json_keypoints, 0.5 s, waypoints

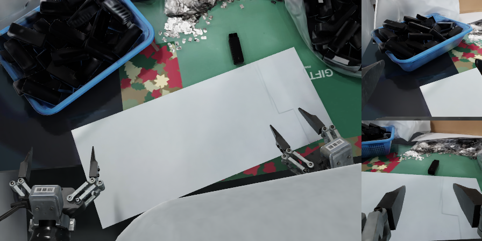R 284 -186 102, 89 32 -34, 35 -94 2, 61. L 299 208 133, 95 -16 -26, -16 -99 -1, 101. Camera 91 43 923, 27 -5 -96, -18 -98 0
{"right": {"points": [177.4, -224.0, 142.4, 269.7, -147.8, 101.3, 297.6, -223.4, 102.8]}, "left": {"points": [184.7, 226.2, 164.8, 289.1, 147.7, 132.8, 309.0, 267.5, 134.1]}}

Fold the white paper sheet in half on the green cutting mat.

{"right": {"points": [185.9, -235.3, 137.7, 255.4, -148.7, 86.3, 286.6, -185.0, 89.7]}, "left": {"points": [184.3, 223.5, 181.4, 288.0, 144.2, 149.4, 308.8, 263.8, 150.5]}}
